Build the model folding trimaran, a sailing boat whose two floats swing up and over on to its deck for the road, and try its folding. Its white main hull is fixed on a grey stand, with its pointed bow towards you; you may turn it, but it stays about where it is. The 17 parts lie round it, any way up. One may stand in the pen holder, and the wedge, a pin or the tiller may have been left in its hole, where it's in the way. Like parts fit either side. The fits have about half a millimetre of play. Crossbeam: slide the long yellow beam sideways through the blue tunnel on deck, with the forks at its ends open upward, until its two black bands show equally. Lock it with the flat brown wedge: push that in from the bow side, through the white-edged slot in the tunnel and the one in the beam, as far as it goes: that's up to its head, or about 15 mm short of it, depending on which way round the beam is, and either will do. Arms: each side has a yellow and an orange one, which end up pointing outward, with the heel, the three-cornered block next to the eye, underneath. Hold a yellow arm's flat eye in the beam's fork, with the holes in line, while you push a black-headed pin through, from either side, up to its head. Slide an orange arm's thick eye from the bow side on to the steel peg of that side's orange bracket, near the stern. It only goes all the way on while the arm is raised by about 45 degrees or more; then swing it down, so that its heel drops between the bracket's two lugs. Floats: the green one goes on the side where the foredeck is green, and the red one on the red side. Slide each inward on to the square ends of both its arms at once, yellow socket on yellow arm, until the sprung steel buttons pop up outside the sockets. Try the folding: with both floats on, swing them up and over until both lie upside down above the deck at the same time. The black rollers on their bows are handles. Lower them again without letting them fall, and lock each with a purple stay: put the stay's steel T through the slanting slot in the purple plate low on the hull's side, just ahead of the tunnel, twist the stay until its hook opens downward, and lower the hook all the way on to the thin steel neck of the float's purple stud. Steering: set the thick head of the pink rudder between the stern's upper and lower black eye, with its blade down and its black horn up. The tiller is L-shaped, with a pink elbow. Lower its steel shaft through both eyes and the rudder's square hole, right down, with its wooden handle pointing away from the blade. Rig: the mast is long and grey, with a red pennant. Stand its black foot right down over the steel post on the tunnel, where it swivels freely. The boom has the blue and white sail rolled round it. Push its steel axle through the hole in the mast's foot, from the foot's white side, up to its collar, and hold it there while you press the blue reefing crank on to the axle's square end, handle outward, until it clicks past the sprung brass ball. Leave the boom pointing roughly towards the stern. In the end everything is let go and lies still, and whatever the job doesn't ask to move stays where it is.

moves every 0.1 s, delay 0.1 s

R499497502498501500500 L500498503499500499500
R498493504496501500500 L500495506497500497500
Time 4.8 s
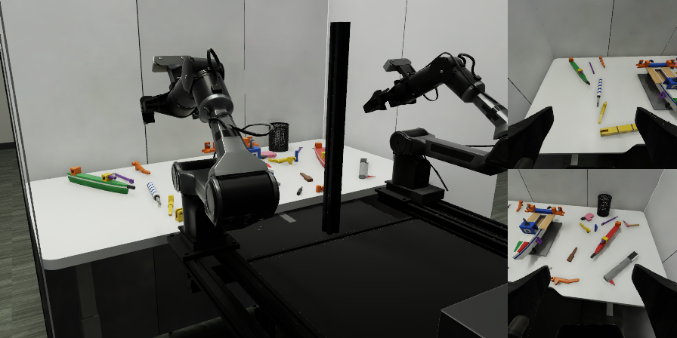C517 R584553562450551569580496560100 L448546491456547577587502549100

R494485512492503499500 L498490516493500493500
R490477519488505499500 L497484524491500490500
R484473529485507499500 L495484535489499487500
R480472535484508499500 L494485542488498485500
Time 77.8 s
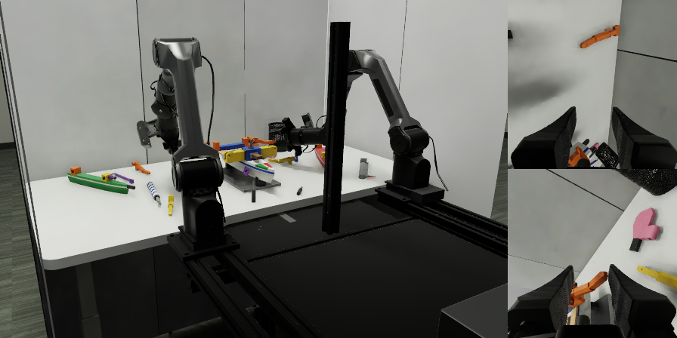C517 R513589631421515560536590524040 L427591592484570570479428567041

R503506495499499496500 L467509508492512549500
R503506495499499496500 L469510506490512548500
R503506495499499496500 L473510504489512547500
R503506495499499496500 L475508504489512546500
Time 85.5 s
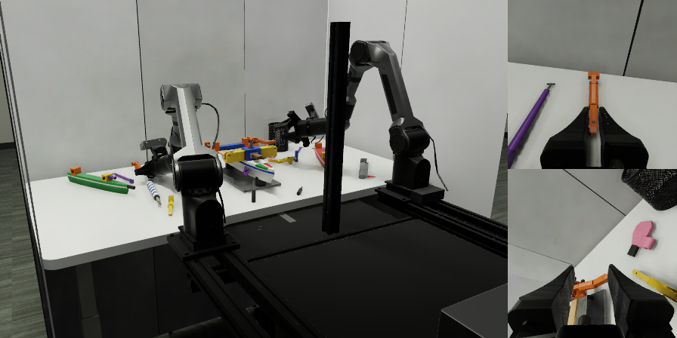C517 R515580628417523551548576544035 L404611603436535569574500568009

R462444472535481478500
R464441468537482478500
R468441467539483478500
R473448467539484477500 L500494499499500500491
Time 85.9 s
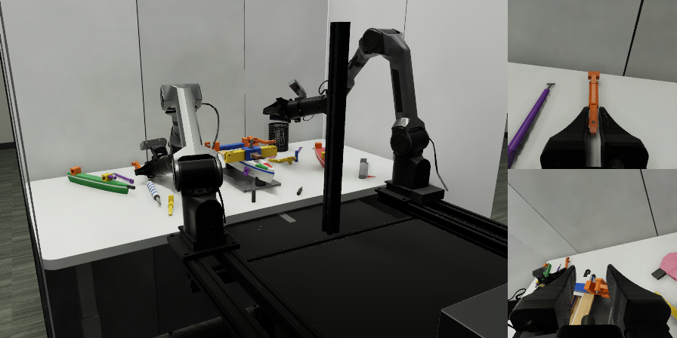C517 R504563619413524543549544575035 L404611603437535569574500568009

R475453468539485476500 L500487498498500500491
R478463469538487475500 L507467501499504502491
R479469470538488474500 L513448504501508504491
R480478472538488473500 L524429512507514508491
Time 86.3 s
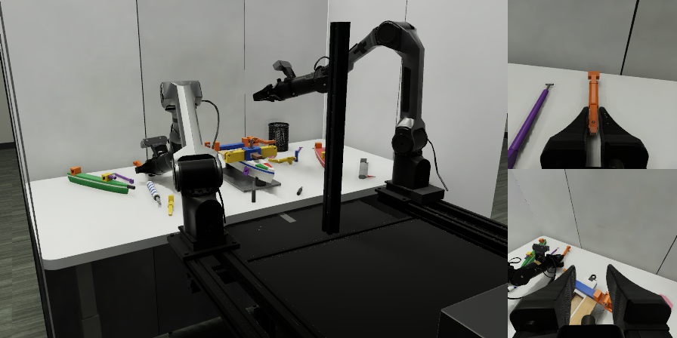C517 R496549607414532539538490592035 L407604604440536572577501564009

R481483474537489472500 L535419519512520512491
R481490475537489471500 L547419519514525512491
R482493477536489471500 L553420516515526512491
R484494478536490471500 L558422510516527511491
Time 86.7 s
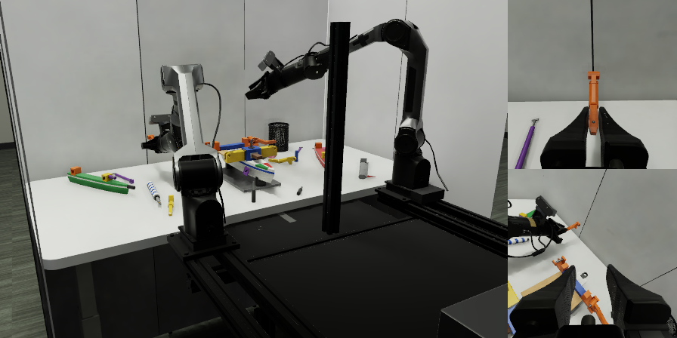C517 R491547599419542541517449584035 L419585609456524587590504544009

R485495480536490471500 L562423506517528510491
R489495481536492471500 L566429499516529509491
R492496482536493471500 L570433493514530509491
R499494485537494471500 L573439485512531509491
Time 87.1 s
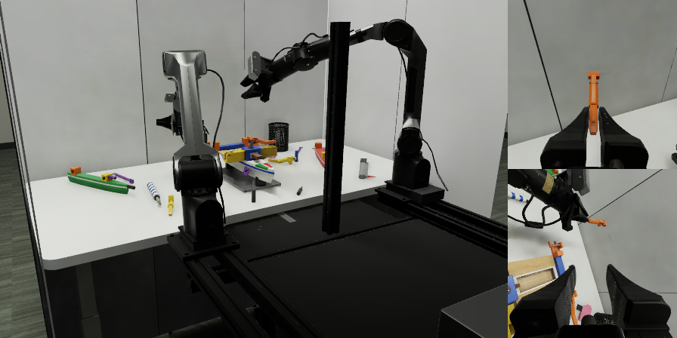C517 R487544591428548550486420558035 L439566611485510598599509514009

R504492487537495470500 L575443479511532508491
R513493491536497470500 L576450471509533508491
R521494494534499469500 L577456465508533507491
R523494498529500473500 L575464458505533507491
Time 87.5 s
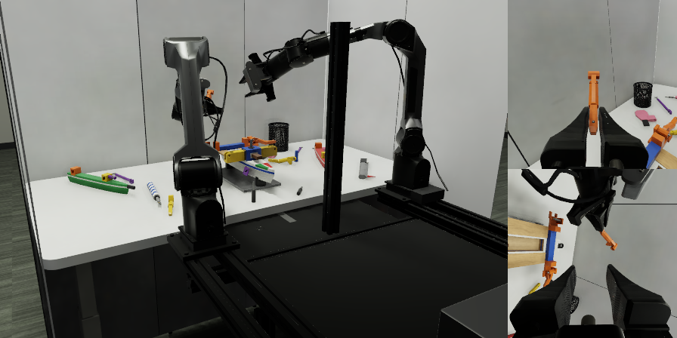C517 R491543586440548564453414521035 L462553604519505598596518480009

R523493500525501477500 L572470453503532507491
R519493501518502484500 L561478454502528507491
R514493501513501489500 L551483457501524506491
R507495501508501495500 L536487467501518504491
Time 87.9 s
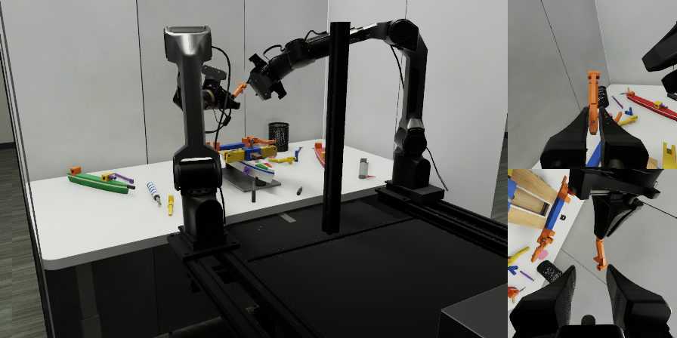C517 R497541585450545574435424503035 L482548592548509587584526452009

R503496501504501498500 L526489475501513502491
R501497501 L516489484502508500491
R501497501 L510489490503504498491
R501497501 L507488493503503498491
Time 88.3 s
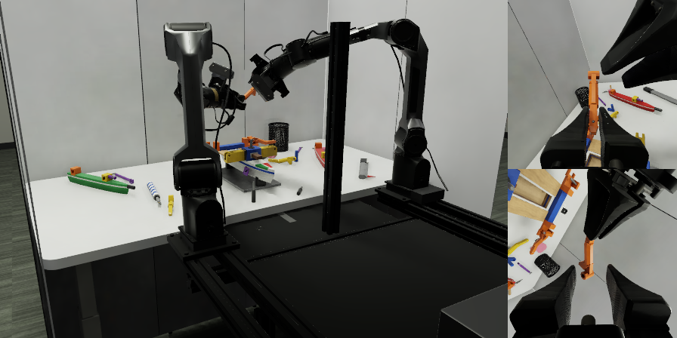C517 R498541585451544575433425500035 L487548587555512582578528444009

R500497501 L506487494503502498491
R500498501 L505487495504502498491
R500497501 L505487495504502498491
R500497501 L505488495503502498491
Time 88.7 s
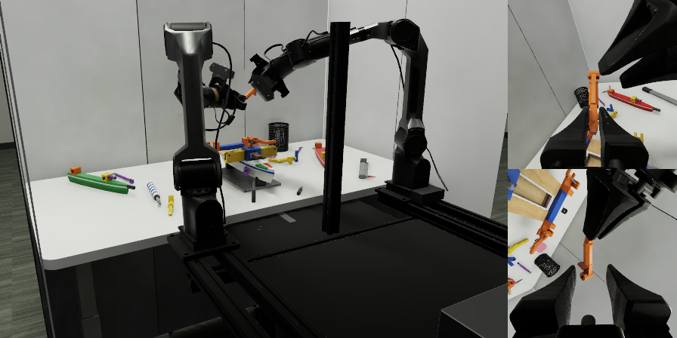C517 R498541585451544575433425500035 L488548587555513582578527443009

R500497501 L505488495503502498491
R500497501 L505488495503502498491
R500497501 L505488496504502498491
R500498501 L505488496504502498491
R500498500 L504490496503502498491
R499498500 L503491497503501498491
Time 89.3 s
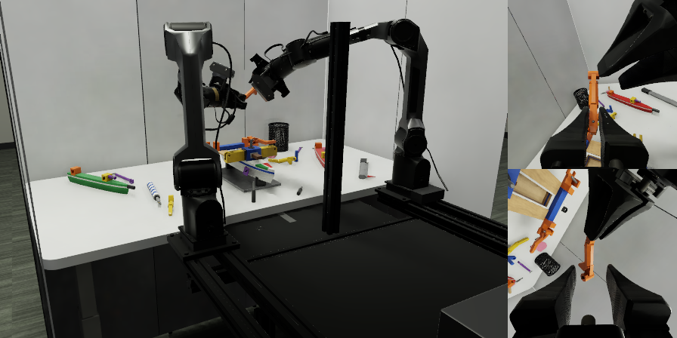C517 R498540586451544575433426500035 L488547586556512582577527443009

L503491497503501498491
L503491497503501498491
L503491497503501498491
L503492497
L503492497
L502493498
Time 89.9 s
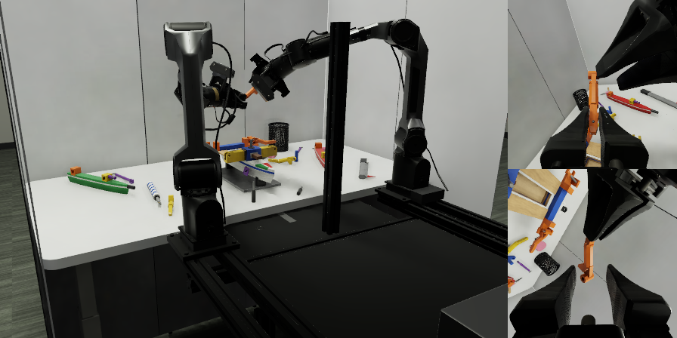C517 R498540586451544576433425500035 L489547586557511582577527443009

L501493499
L501494499
L501495499
L501496499
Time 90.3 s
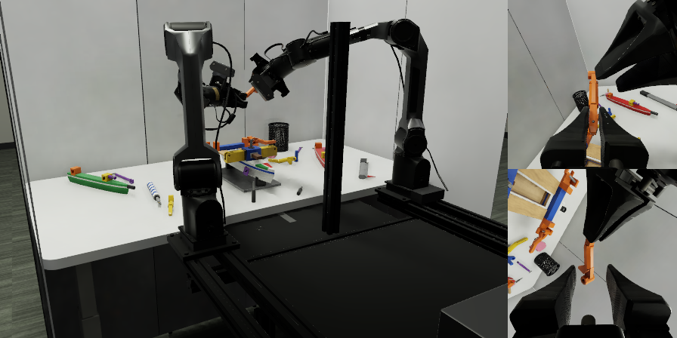C517 R498540586451543576434425500035 L489546586557510582577527443009

L501496499
L501496499
R498503502500500500488 L500496499
R496505505500500500488 L500496499
R493509509499499501494 L500496500
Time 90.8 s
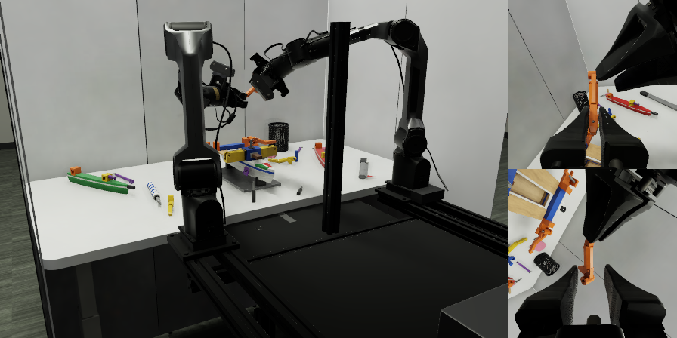C517 R497540586451543576434425500024 L489546586557510582577527443009

R490513512 L500497500
R489513515 L500497500
R488513514 L500496500
R490510512 L500497500
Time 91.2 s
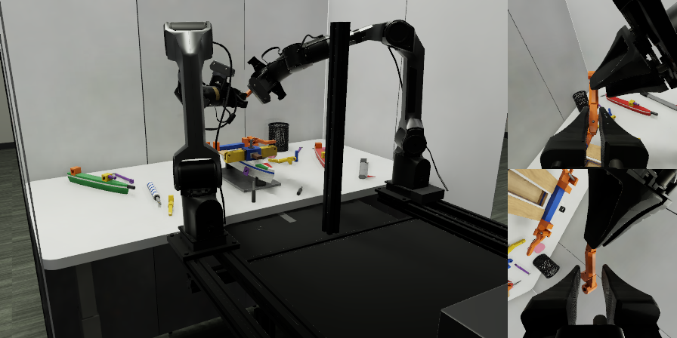C517 R495544590451543576434425501023 L489546586557509582577527443009

R491507511 L500497500
R494504508 L500497500
R496503505 L500497500
R498502502 L500497500
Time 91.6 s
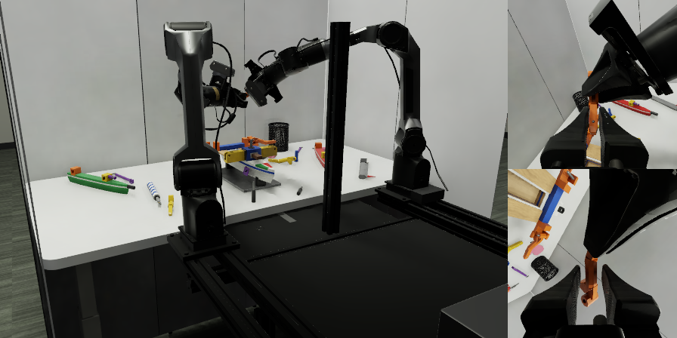C517 R493545592451543576434425501023 L489546586557509581577527443009

R498502502 L500497500
R498502502 L500498500
R498502502
R498502502
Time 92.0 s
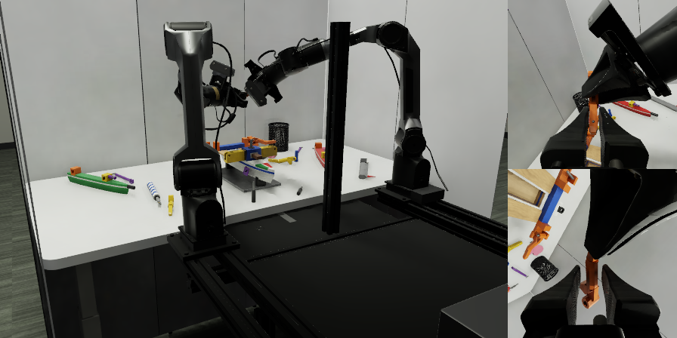C517 R493545592451543576434425501023 L489545586557509582577527443009

R498502502
R499502501
hold
hold
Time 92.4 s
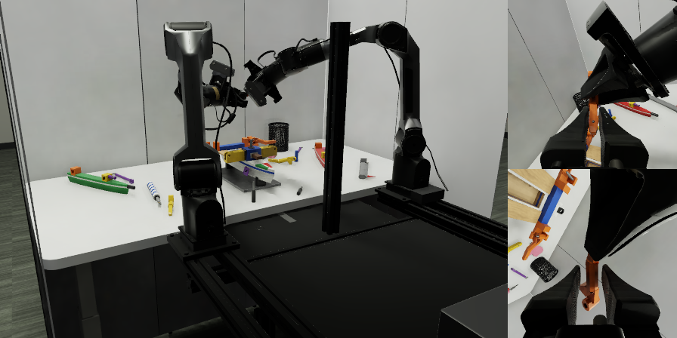C517 R493545593450543575435424501023 L489545586557509582578527443009

R500501500499500500477
R500501500499500500477
R500501500499500500487
R500501500499500500487
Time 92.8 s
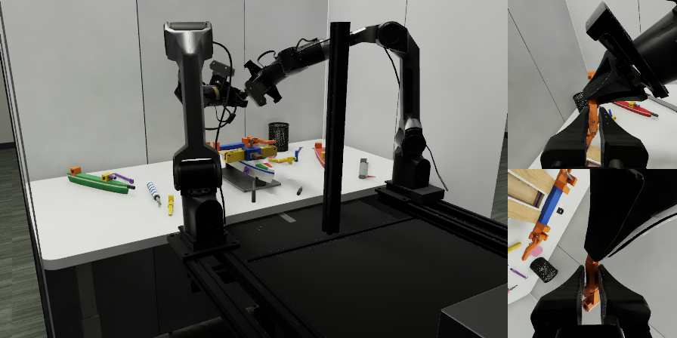C517 R493545593450543575435424500013 L489545586557508582578527443009

R500501500499500500487
hold
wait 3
L500500500500500501514
L500500500500500501514
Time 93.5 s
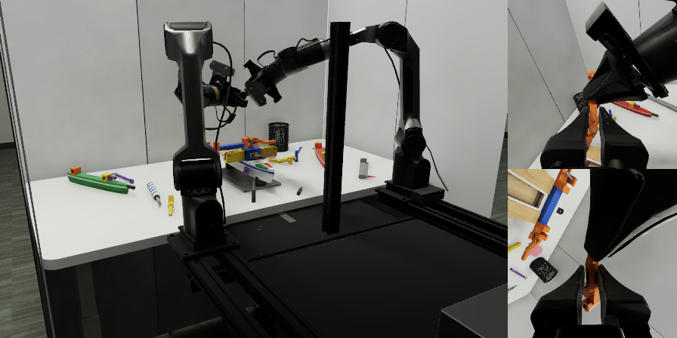C517 R493545593450544575434424501013 L489545586557508582578527443016

L500500499500500500511
hold
hold
hold
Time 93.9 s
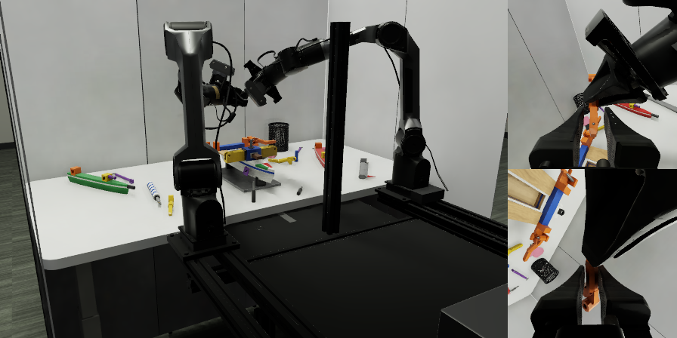C517 R493546593450544575435424502013 L489544585557508582578527443022

L500502500
L497502497
L494502493
L488501485
L483500480
L475502475499500502500
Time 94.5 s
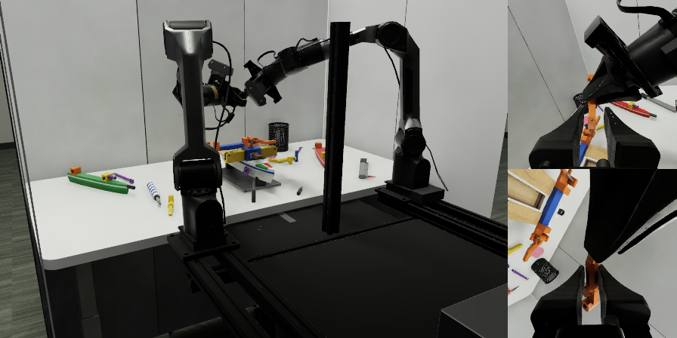C517 R493546593450544575435424502013 L486544582557507582578528443022

L471505473498499503500
L456521483496496507500
L444536495496493511500
R493504499497500503490 L435548504495491514500
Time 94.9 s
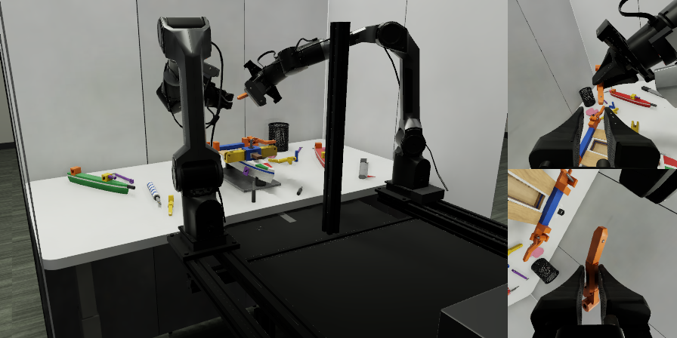C517 R493546593450544575435424502013 L473546576553511584579531447022

R486509499494501507490 L432557508494490515500
R468522496485502515490 L431559506494490515500
R454533494478503521490 L431559503494491515500
R445544492470504526490 L432559498493491515500
